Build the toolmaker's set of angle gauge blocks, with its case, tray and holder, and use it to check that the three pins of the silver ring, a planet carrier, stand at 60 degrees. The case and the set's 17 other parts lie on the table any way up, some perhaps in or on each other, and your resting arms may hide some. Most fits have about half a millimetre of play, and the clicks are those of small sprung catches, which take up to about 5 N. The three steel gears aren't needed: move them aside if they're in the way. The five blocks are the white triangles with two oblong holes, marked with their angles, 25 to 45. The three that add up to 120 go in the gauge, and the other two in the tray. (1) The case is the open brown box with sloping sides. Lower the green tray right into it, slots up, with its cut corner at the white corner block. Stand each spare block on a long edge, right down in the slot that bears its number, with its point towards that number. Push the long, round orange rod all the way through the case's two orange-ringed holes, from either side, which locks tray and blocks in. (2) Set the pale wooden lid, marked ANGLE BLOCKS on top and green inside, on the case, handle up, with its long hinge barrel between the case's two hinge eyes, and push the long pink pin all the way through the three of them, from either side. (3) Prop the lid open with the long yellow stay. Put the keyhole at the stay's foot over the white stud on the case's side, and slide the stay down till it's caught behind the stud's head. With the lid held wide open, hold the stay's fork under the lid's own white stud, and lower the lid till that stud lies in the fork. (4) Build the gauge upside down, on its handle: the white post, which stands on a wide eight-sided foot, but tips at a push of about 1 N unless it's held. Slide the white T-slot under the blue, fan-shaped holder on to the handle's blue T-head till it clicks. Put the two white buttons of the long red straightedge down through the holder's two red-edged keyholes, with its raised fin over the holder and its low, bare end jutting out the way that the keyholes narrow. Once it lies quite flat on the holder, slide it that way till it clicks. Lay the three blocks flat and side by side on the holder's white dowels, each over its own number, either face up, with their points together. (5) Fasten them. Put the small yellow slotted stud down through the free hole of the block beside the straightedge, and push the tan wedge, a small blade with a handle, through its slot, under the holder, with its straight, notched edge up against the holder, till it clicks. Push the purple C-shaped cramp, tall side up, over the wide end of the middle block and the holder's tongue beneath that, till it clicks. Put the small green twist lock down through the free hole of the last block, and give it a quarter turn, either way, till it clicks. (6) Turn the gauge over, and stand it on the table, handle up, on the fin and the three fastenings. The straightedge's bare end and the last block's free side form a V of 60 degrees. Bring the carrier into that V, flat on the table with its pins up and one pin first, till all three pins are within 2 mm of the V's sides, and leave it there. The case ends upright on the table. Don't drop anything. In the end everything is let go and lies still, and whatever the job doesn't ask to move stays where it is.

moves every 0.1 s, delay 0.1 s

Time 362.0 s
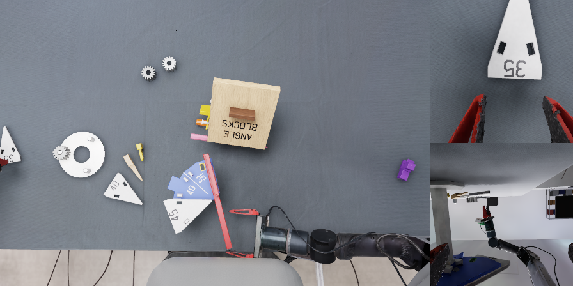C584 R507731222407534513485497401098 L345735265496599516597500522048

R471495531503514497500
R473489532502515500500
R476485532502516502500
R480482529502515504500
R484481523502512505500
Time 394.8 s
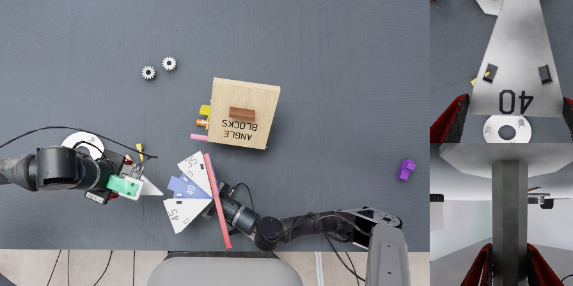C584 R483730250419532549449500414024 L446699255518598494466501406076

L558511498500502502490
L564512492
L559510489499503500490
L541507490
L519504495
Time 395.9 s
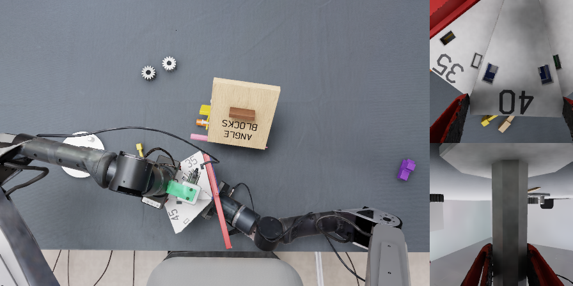C584 R483730250419532549449500414024 L473703252516599494465500406076

hold
L500501500
L500503500
L500503500
L499503499
L499502500501500501490
L500502499
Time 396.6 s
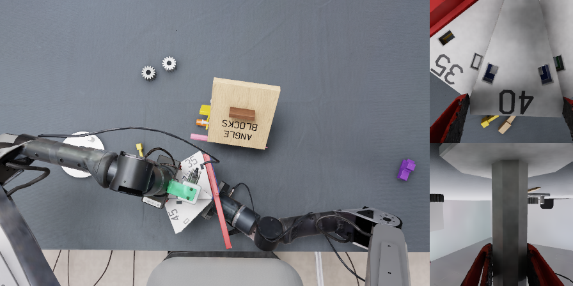C584 R483730250419532549449500414024 L472705252515599494466500406076

L500502499
L501503498
L500503498
L500503498
L500502498500501501490
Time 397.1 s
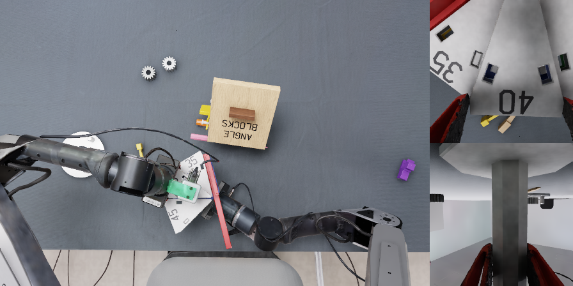C584 R483730250419532549449500414024 L472706253515599495466500406076

L500502498
L501501499
L501501499
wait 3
L501501499499501499490
L500501498498502499490
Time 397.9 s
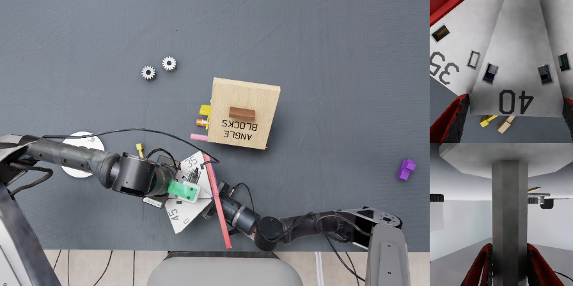C584 R483730250419532549449500414024 L472707252514599494465500406076

L500502498499501501490
hold
L501501499501500502490
L501501499
hold
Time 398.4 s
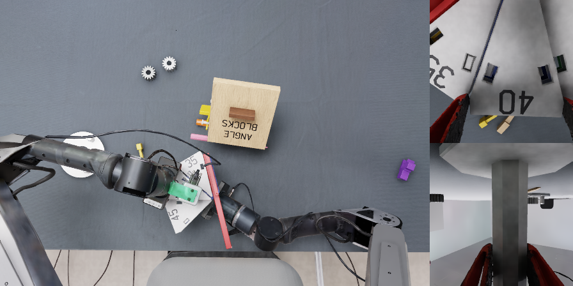C584 R483730250419532549449500414024 L472707251513599494464499407076

hold
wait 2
L500501500
L500501501500500501490
hold
hold
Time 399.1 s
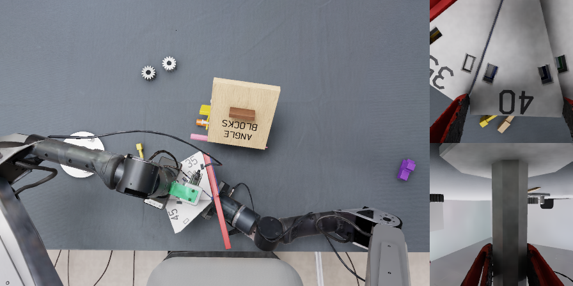C584 R483730250419532549449500414024 L472707251512599494464499407076

hold
hold
L500500501500500500514
L500500500500500500505
hold
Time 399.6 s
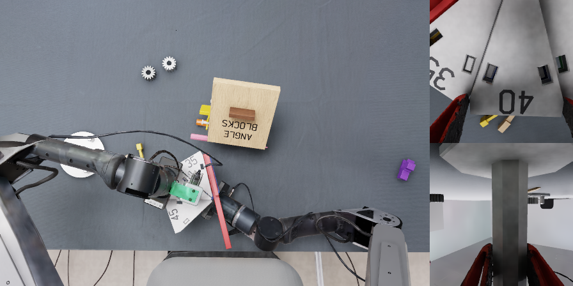C584 R483730250419532549449500414024 L472708252512599494464499407084

hold
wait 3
L499496500
L499491500
L499489501
L498488503
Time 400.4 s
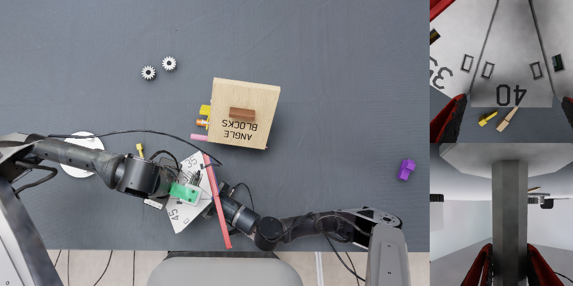C584 R483730250419532549449500414024 L472706251511599494464498407081

L498486502
L498484502
L498483502
L498485502
L498491502
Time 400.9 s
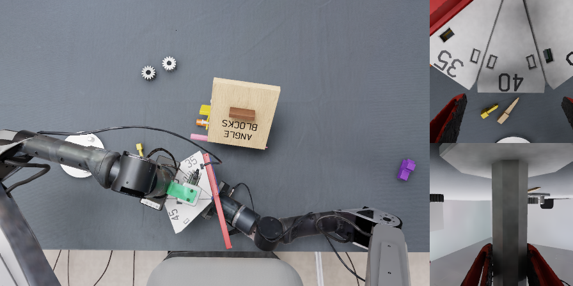C584 R483730250419532549449500414024 L472699252511599494464498407081

L498496501
hold
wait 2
L499500501500501499500
L497502503501504499500
L494505506501507499500
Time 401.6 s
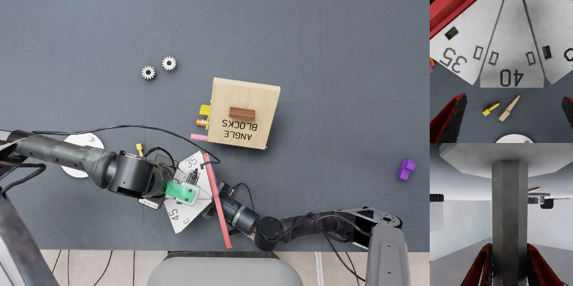C584 R483730250419532549449500414024 L471699252511599494461499408081

L491508509501510499500
L488511512501512499500
L485513513501514499500
L482514513501514499500
L481515512502514499500
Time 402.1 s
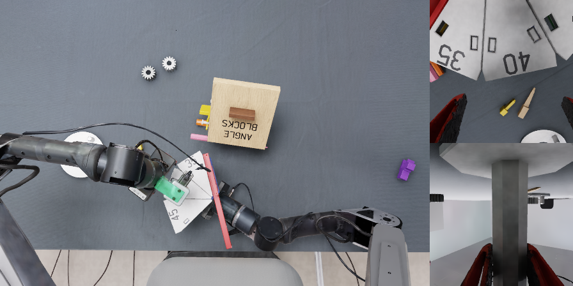C584 R483730250419532549449500414024 L466703257513599494438503422081

L480515511502513500500
L481514509501512500500
L482513508500510500500
L485511506500507500500
L490507504500504500500
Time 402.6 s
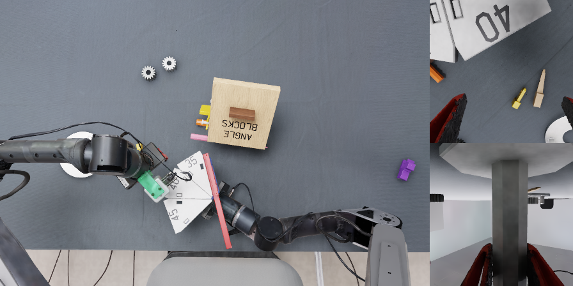C584 R483730250419532549449500414024 L458708262512599494421506438081

L495504502
L498502502
L499501501
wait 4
L498504504501501501500
L494512510504506501500
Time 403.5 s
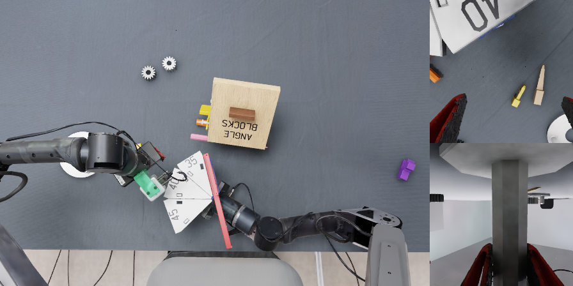C584 R483730250419532549449500414024 L457710263512599494420506440081

L489523516507511503500
L482532520508514505500
L478538520508517507500
L475539518508517508500
L475537513506516509500
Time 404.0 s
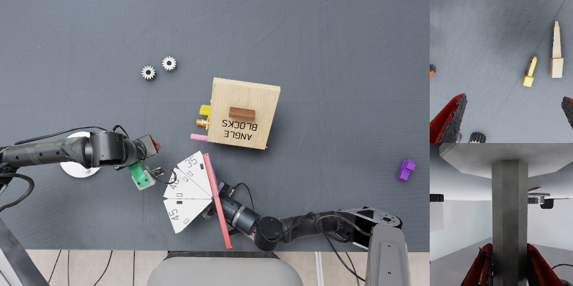C584 R483730250419532549449500414024 L449724274504599510406507467081

L477531509504512508500
L485520504502507506500
L493509500500503503500
L499503499
hold
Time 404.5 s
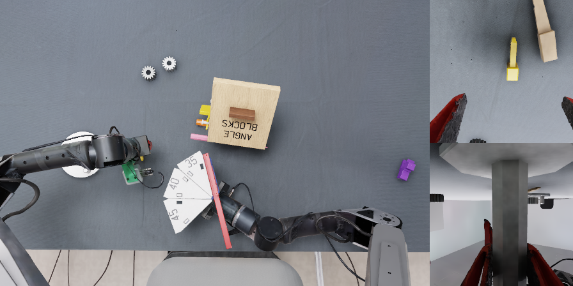C584 R483730250419532549449500414024 L442732277496599514402499479081

hold
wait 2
L501504500500500500460
L502508501500500499460
L502510500500500499467
L502509500500500500486
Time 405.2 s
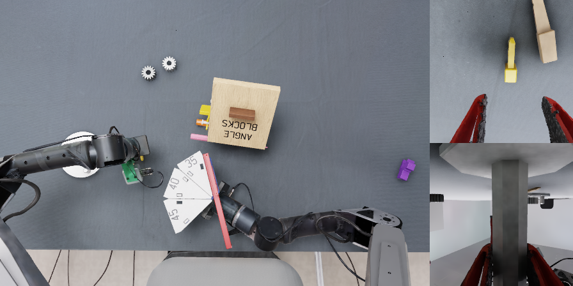C584 R483730250419532549449500414024 L442734277496599514402499479037

L502508500500501500495
L502507500
L502506500
L502506500
L503506501
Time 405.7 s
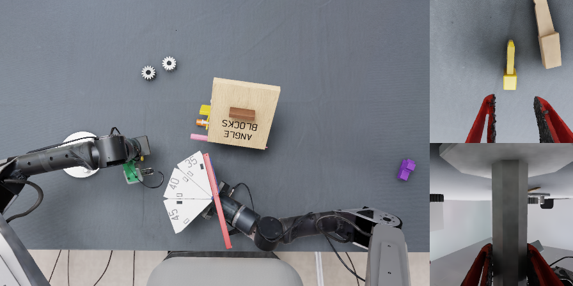C584 R483730250419532549449500414024 L441738278496599514402499479033

L503505500
L503504500
L502503500
L503503501
L503503501
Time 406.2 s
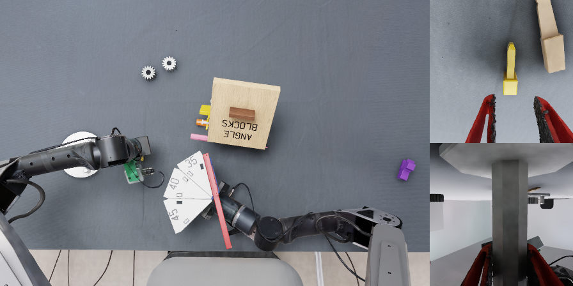C584 R483730250419532549449500414024 L441740278496599514402499479033

L503503501
L503503500
L502503500
L503502500
L502502500
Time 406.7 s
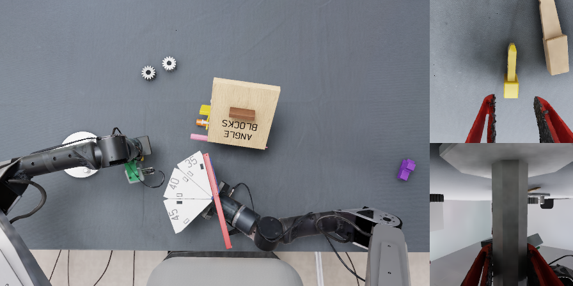C584 R483730250419532549449500414024 L441741278496599514402499479033

L503502501
L502502501
L503502501
L503503500
L503503500
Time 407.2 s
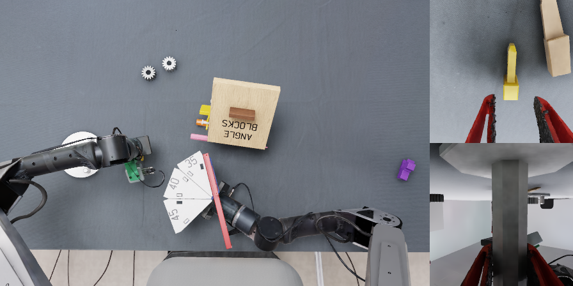C584 R483730250419532549449500414024 L441742278496599514402499479033

L503503500
L502501501
L503501500
L502500500
L502500500
L503500500
L502500500
hold
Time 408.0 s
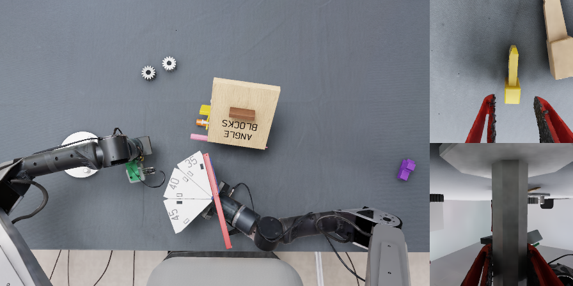C584 R483730250419532549449500414024 L442743278496599514402499480033

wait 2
L500501501
L501503501
L501504501
L501505500
L500505500
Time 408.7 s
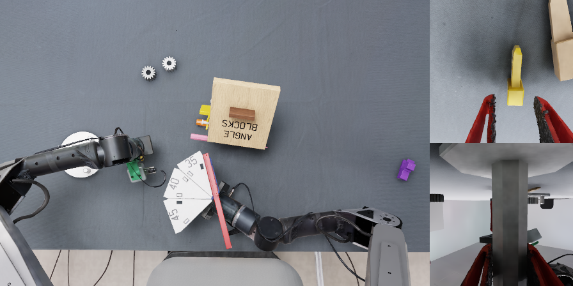C584 R483730250419532549449500414024 L442744279496599514402499480033

L500504500
L500504500
L500504501
L500503500500500500468
L500501500500500500468
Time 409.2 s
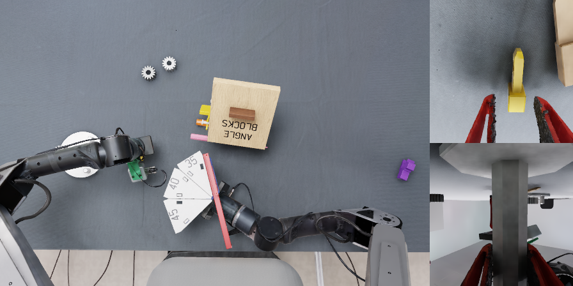C584 R483730250419532549449500414024 L442746279496599514402499480018

L500500500500500499483
L500500500500500499488
L500500500500500500488
L499500500500500500488
L498497499
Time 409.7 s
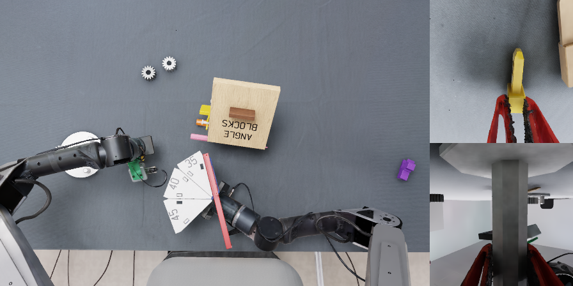C584 R483730250419532549449500414024 L443746279497599514402500480013

L498494499
L498489500
L499485500
L498485502
L498485502
L498484501
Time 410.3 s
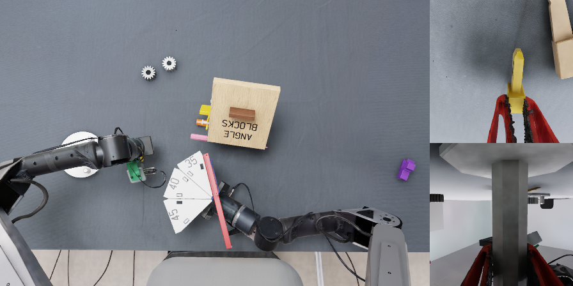C584 R483730250419532549449500414024 L443741278498599514402500481013

L498485501
L498491502
L498496501
L498498500
L498498500
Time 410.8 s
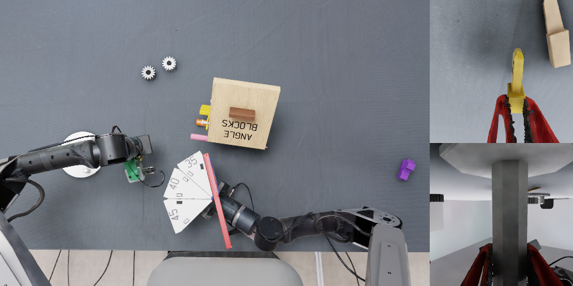C584 R483730250419532549449500414024 L443738279498599514402500481013

L498498500
L499498500
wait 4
L499502502502494496490
L499503505505488492490
L496503506507487491490
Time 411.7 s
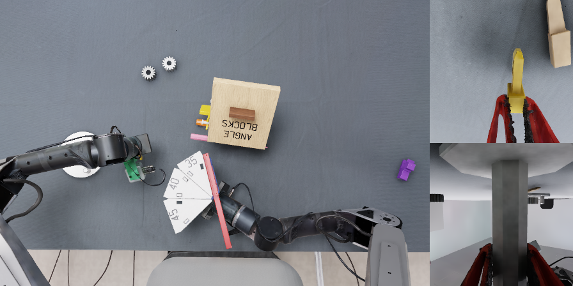C584 R483730250419532549449500414024 L443737280502598518404507472013

L494503504507487491490
L494504503506487491490
L494504504506487491490
L495504505506486491490
L495504504506486491490
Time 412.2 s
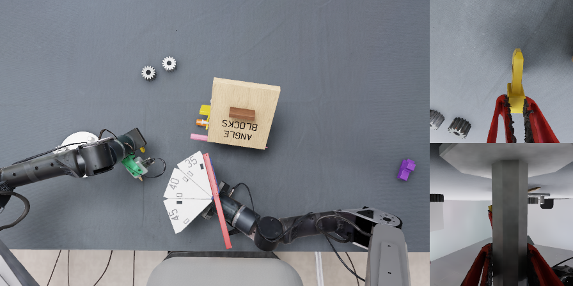C584 R483730250419532549449500414024 L441737284512594531417527451013

L496504503507487491490
L496504503507488490490
L496505503506488490490
L495505503506487491490
L496504503506487491490
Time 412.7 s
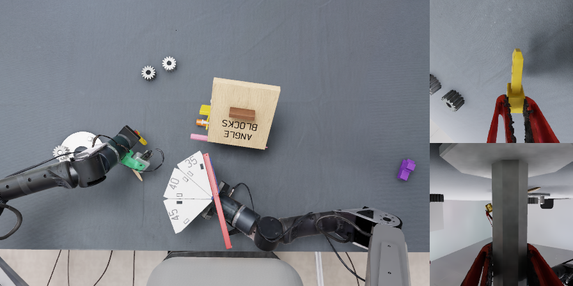C584 R483730250419532549449500414024 L440738287518586547437547438013

L497504503506487491490
L497504503506487491490
L498505502506488491490
L497505503506489491490
L496506503505489492490
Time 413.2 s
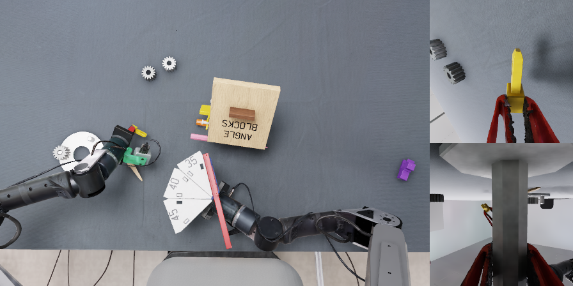C584 R483730250419532549449500414024 L438738290520577561463564432013

L497505501503492495490
L498505502504492495490
L499504505506489492490
L499505502503493496490
L501508498
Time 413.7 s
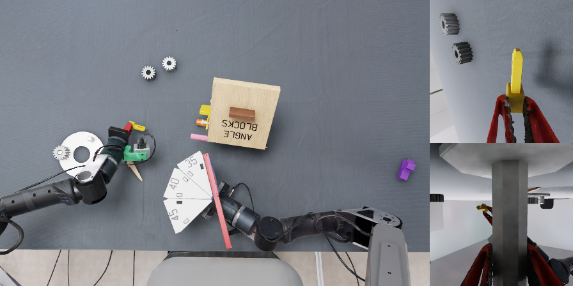C584 R483730250419532549449500414024 L436739292517570570483572432013

L503507499
L503507500
L503506500
L503505500
L502505500
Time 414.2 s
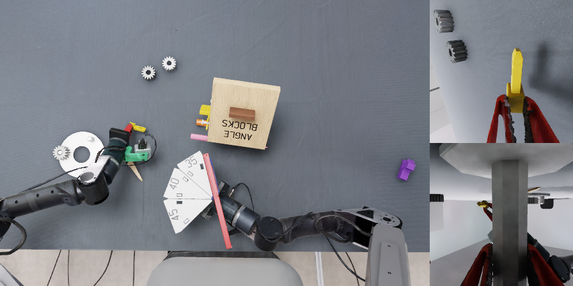C584 R483730250419532549449500414024 L436741292516570570483571432013

L503505500
L503505500
L503505500
L503505500
L503505500
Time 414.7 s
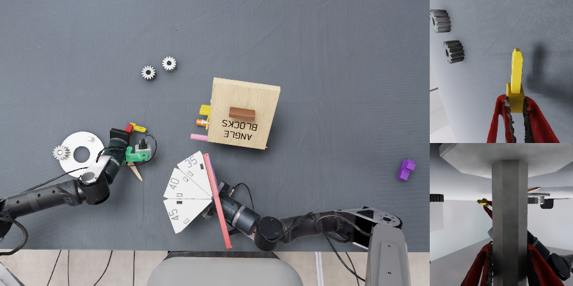C584 R483730250419532549449500414024 L436742292516570570482571432013

L503505500
L503504500
L503503500
L503504500
L503504500
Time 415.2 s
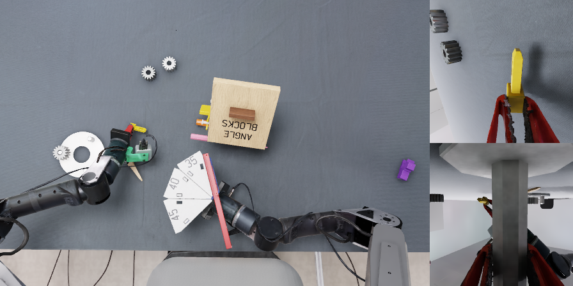C584 R483730250419532549449500414024 L436744292516570570482572432013

L502504500
L502504500
L502504500
L502503500
L502502500
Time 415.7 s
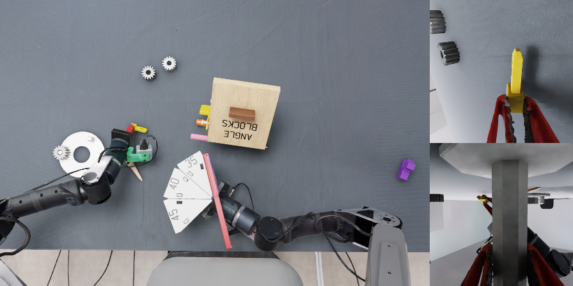C584 R483730250419532549449500414024 L437745292516570570482571432013

L502501500
L502501500
hold
L501501500500500499514
L500501500500500499508
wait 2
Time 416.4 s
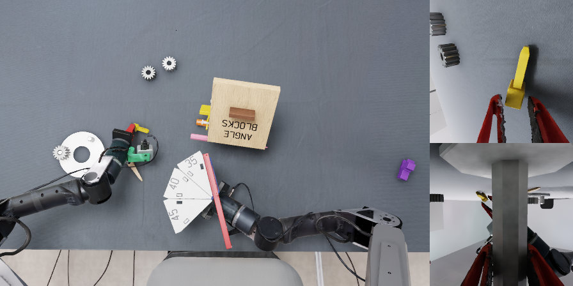C584 R483730250419532549449500414024 L437745292517570570482572432021

hold
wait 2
L499497497
L499493493
L498491492
L496491493
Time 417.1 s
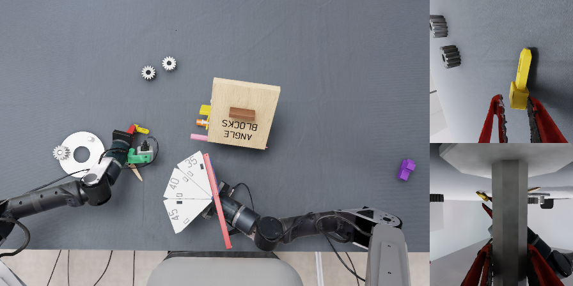C584 R483730250419532549449500414024 L438743290518570569482572433021

L495490492501500500520
L495488490501500500520
L495489490500500501510
L495490490
L496489490
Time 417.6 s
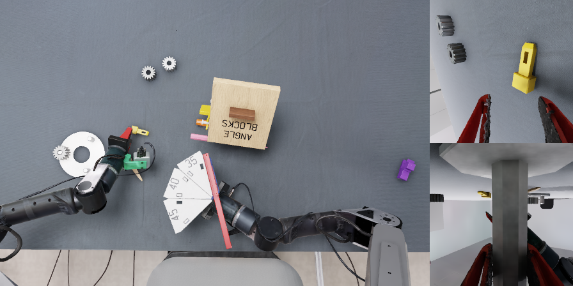C584 R483730250419532549449500414024 L436739286518569570482572433040

L495489489
L496493493
L497497497
L498499499
hold
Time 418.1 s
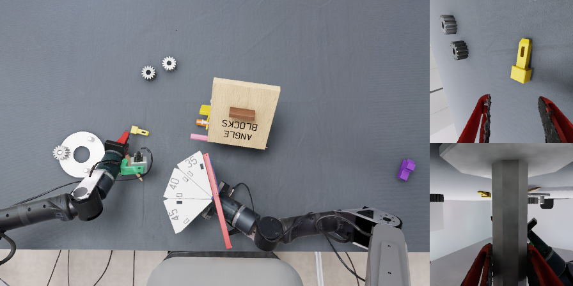C584 R483730250419532549449500414024 L435736283518569570482572433040

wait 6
L499501501
L496503503498500502500
L491505505496500505500
L486506509494499508500
L484506512492500509500
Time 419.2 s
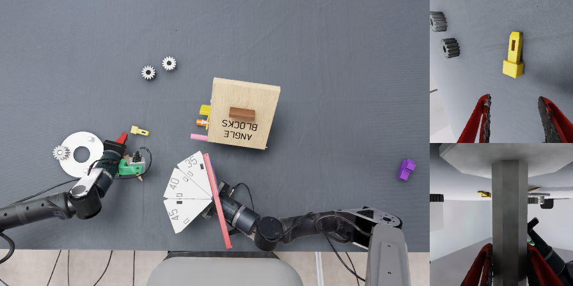C584 R483730250419532549449500414024 L431739283512575565478566428040

L485505514491501510500
L484502514490502510500
L486500513489503509500
L486497512488503509500
L488495510487504508500
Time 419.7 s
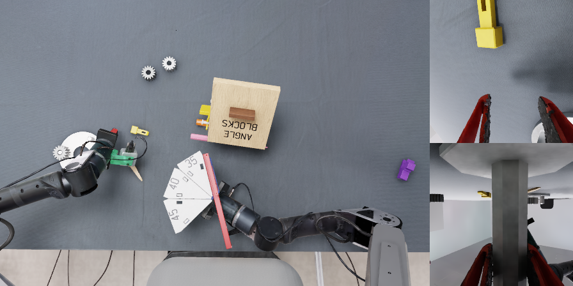C584 R483730250419532549449500414024 L422742286500589546463543417040

L492491509486504506500
L494488508487505504500
L497486508488505502500
L499485506489505501500
L501485505490505500500
